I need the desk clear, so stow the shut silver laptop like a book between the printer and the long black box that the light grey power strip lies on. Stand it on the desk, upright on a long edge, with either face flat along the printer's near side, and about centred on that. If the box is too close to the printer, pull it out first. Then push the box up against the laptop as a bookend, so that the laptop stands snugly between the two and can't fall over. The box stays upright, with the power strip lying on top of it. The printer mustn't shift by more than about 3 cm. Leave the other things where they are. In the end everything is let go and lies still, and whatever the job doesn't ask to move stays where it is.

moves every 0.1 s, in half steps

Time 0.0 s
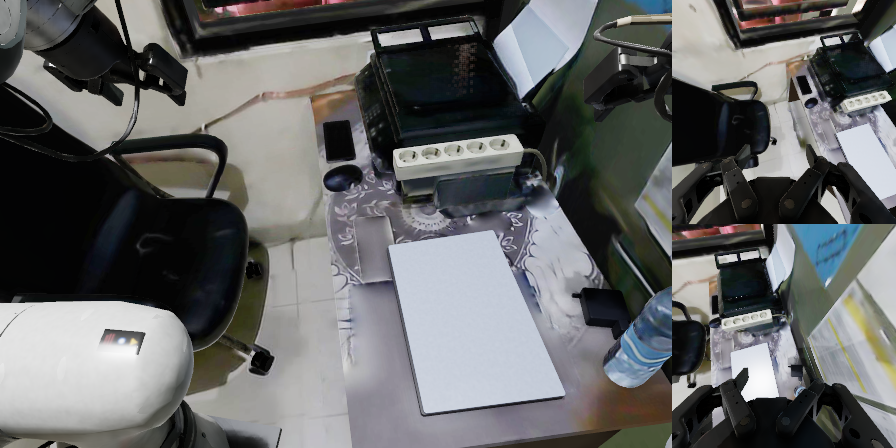C549 R577581350509588546599499483089e576532200 L432581378509587549599499484089e425533226

L520518512502514498495
L543538522505528497495
L550542527505532495500
L565552534506538491494
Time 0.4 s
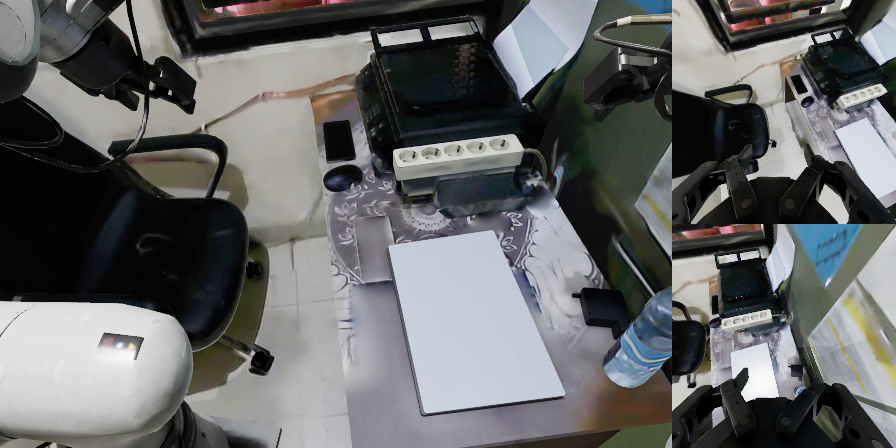C549 R577581350509588546599499483089e576532200 L435585380514586549596500474084e421532228

L574556540506542489494
L567548536506538489495
L568552539504540491495
L570554541506542491495
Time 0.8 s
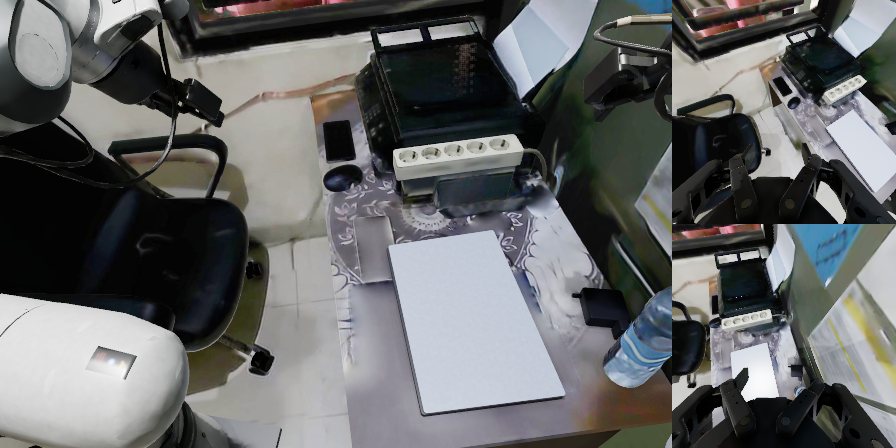C549 R577581350509588546599499483089e576532200 L444592384526584548590497456075e412527235

L562548538506536491500
L566552538506538491495
L568556541505540493495
L560548537505536493500
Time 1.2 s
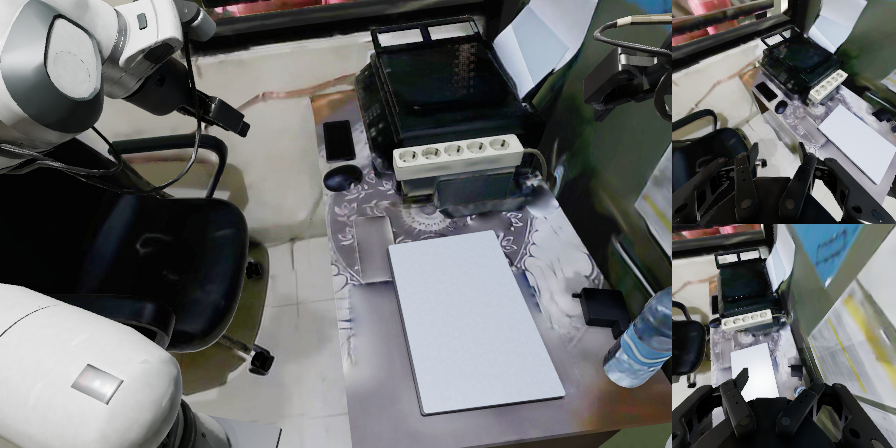C549 R577581350509588546599499483089e576532200 L453600388538581544579496439068e403521247

L564552540505538493495
L565554544505540493495
L557544543505536495500
L559548547505536495494
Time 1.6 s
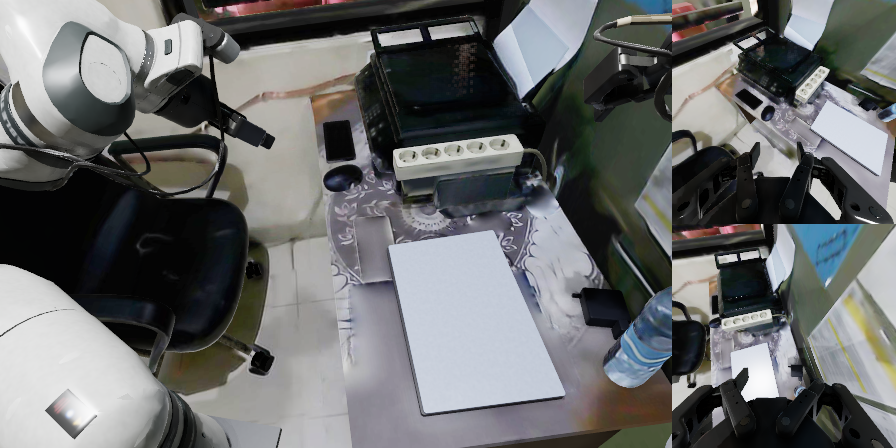C549 R577581350509588546599499483089e576532200 L461607390548579538567494426062e396517260

L562550552507538495494
L554544548507534497500
L558550549507536497495
L560552551507538497495
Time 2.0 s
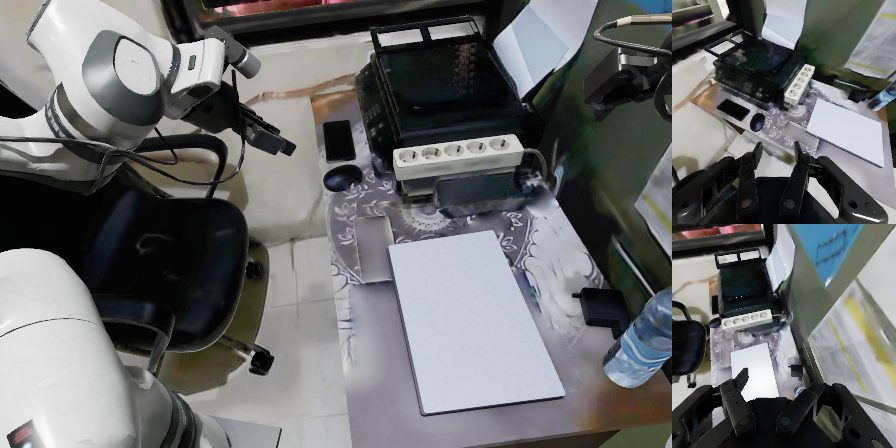C549 R577581350509588546599499483089e576532200 L470615395558576529550495414053e390515280

L552544548507534497500
L554548548509534496495
L558552549509536496495
L553546544509532496500e516510617
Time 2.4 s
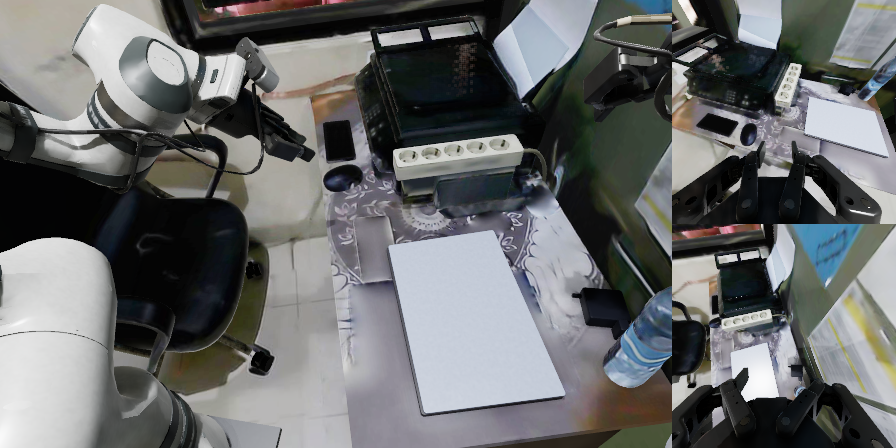C549 R577581350509588546599499483089e576532200 L478623399565573520533496406046e388516298

L557552543507530493495e513520618
L557556543508528491495
L554554538508524491500
L557558535508520489500
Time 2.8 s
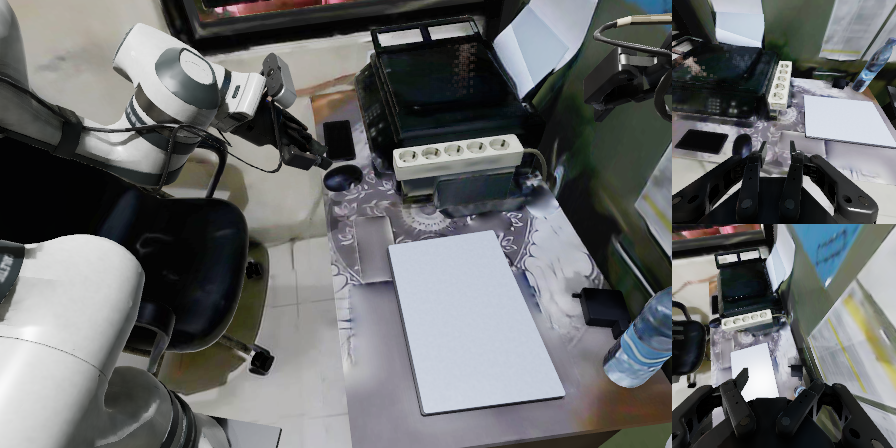C549 R577581350509588546599499483089e576532200 L485632403569571512519498402041e389521314

L563560532507516483500
L564562528506514479500
L567570524505512474500
L567574522505508472500
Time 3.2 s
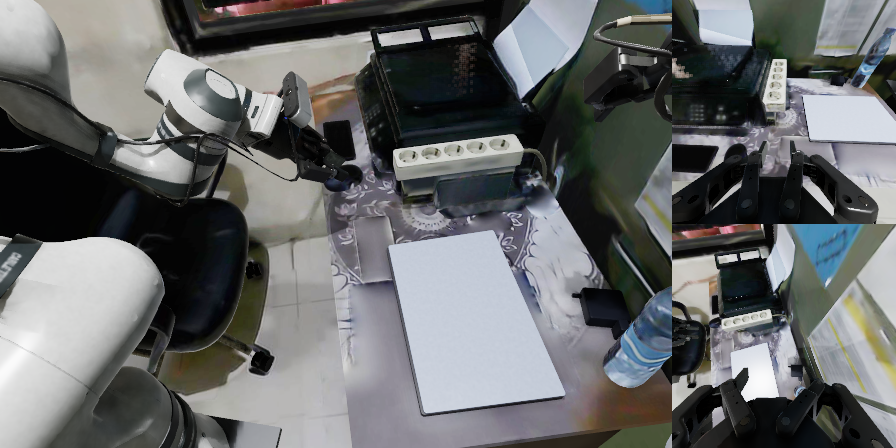C549 R577581350509588546599499483089e576532200 L493642405574567508512500401041e387529328

L569578523503506472500
L557558520502502476500
L557560520502502476500
L557564522504500476500
